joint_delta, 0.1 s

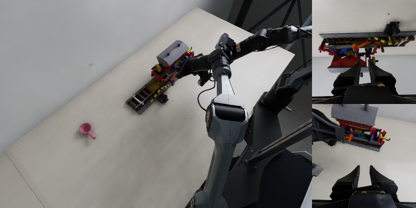R joints 11 75 -35 4 22 -6, 301 -242 142, 56 13 -82, 23 -97 0, 28. L joints -57 134 -115 44 57 105, 403 -104 147, 71 -2 -71, 3 100 0, 22. Camera 103 413 797, 34 -40 -85, -76 -65 0

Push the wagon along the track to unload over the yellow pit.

R500500500500500500501 L502499500500496495501
